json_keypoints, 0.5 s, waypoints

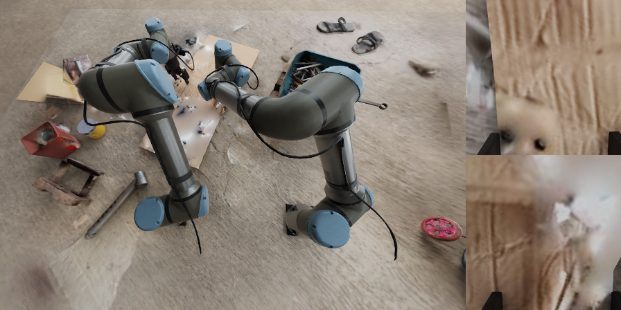R 669 129 24, 1 8 -100, -26 -96 -8, 88. L 776 406 28, -4 -8 -100, -39 -92 9, 88. Camera 70 -1 764, 30 5 -95, 8 -100 -3
{"right": {"points": [667.5, 119.2, 143.4, 683.4, 180.7, 28.2, 655.0, 77.3, 19.3]}, "left": {"points": [780.7, 415.8, 147.1, 754.9, 356.9, 32.4, 796.5, 455.7, 22.8]}}

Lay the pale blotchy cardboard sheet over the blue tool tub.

{"right": {"points": [668.2, 121.2, 155.0, 685.0, 183.8, 40.5, 656.8, 80.4, 30.5]}, "left": {"points": [780.2, 412.4, 154.2, 754.4, 353.1, 39.7, 796.2, 451.7, 29.8]}}
